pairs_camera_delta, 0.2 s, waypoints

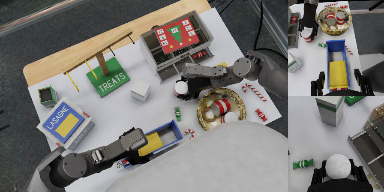R 130 -24 1018, -70 20 68, -2 -96 27, 48. L 0 138 823, 68 -11 72, 43 86 -27, 66. Camera 1012, 0 -27 -96

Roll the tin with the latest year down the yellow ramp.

R: position x=-1 y=-10 z=-37 rotation rx=+0.4 ry=-0.4 rz=+0.1 grip=-45 | L: position x=-3 y=-10 z=-2 rotation rx=-4.3 ry=+2.4 rz=-2.1 grip=+6
